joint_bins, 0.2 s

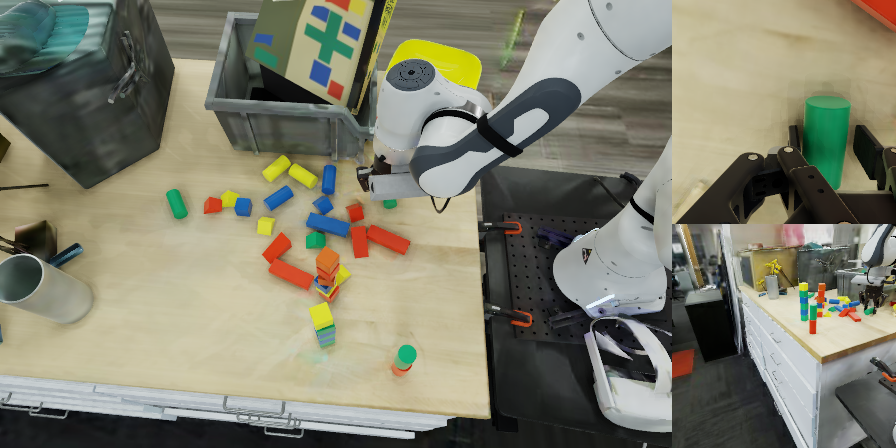R joints -18 6 2 -146 -1 152 64, 437 -131 14, 0 0 -100, 99 15 0, 45. Camera 508 364 824, 4 -45 -89, -100 -8 0

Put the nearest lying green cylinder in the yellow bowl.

128 128 128 128 128 128 128 131
